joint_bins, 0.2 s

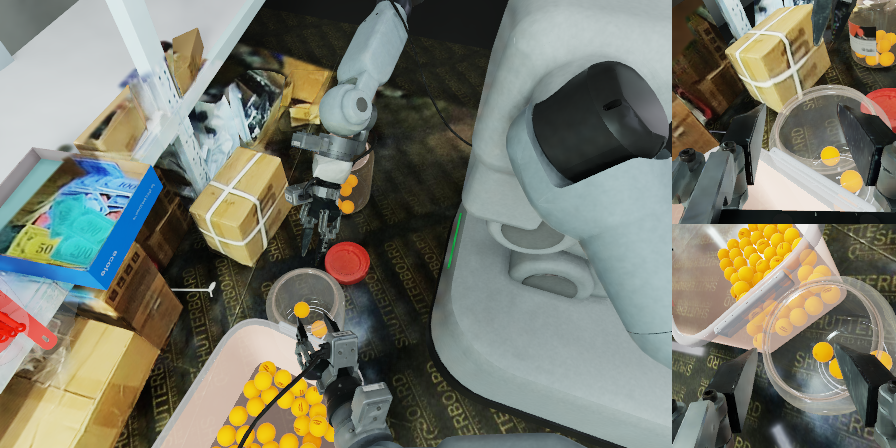R joints 3 66 -72 104 103 -25 17, 316 196 306, 1 69 -72, 76 -47 -45, 52. L joints 121 -47 -61 -99 -27 -35 53, 260 332 332, 61 -71 -34, -79 -54 -29, 47. Camera 129 578 1023, 19 -54 -82, -94 -33 0

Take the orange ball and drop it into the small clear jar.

132 128 124 128 130 131 127 132 128 128 128 128 128 128 128 119
